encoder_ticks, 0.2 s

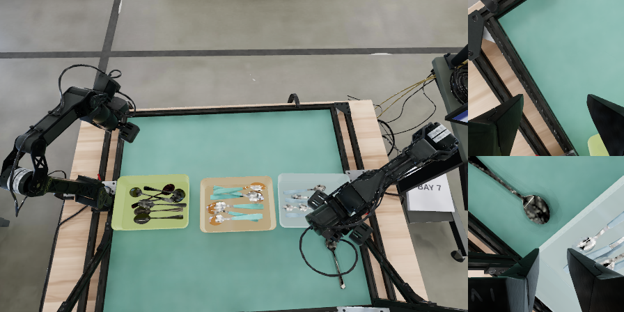R joints 29 75 50 -69 -11 -13, -120 -320 103, -14 -16 -98, 73 65 -21, 25. L joints 71 77 57 -63 -1 10, 227 387 129, 12 -3 -99, -48 -87 -3, 60. Camera -254 4 988, 40 -2 -92, -5 -100 0
2382,2898,2617,1269,1919,1905,25,2861,2927,2697,1330,2041,2167,60

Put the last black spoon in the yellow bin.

2415,2957,2654,1285,1856,1686,32,2861,2927,2697,1330,2041,2167,60
